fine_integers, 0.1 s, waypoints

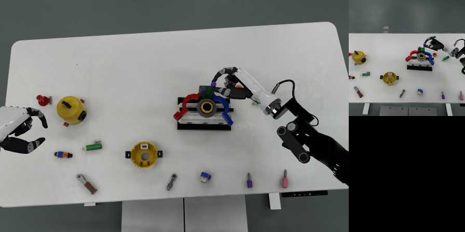R 499 -81 161, 2 100 -1, 100 -2 2, 13, tips -41 131 185, -46 166 205, -49 122 151, -69 128 142, -89 134 133. L 349 346 220, -1 -65 -76, 99 -12 9, 23, tips 37 99 198, 41 158 210, 44 111 155, 65 115 148, 87 119 142. Camera 158 27 959, 30 0 -95, 0 -100 0
49905,-8108,16133,-12244,-12201,-12310,1301,-4121,13074,18546,-4569,16646,20451,-4924,12179,15147,-6892,12802,14166,-8873,13444,13279,34895,34585,21963,19264,16547,-6239,2335,3742,9880,19775,4066,15809,21029,4379,11143,15494,6549,11528,14838,8695,11856,14223

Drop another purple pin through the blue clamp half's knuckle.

49973,-8022,15601,-12251,-12155,-12318,0,-4123,13066,18551,-4572,16624,20449,-4921,12179,15141,-6890,12801,14161,-8871,13443,13274,34862,34652,21965,19357,16400,-6262,2499,3743,9943,19766,4065,15753,21021,4379,11143,15494,6548,11528,14836,8695,11856,14223
